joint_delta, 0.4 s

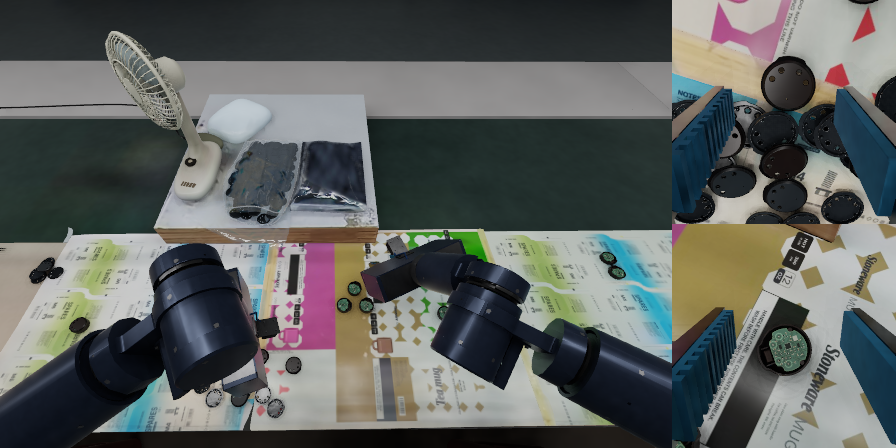R joints 151 -114 20 36 28 -56 -141, 592 -10 56, 52 24 -82, 42 -91 0, 44. L joints -124 -89 145 -91 -29 109 11, 425 233 43, 0 0 -100, -94 -33 0, 43. Camera 291 95 610, 59 -1 -81, -1 -100 1

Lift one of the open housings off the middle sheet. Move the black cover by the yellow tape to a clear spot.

R500494495487501507498501 L502497497500503502501499
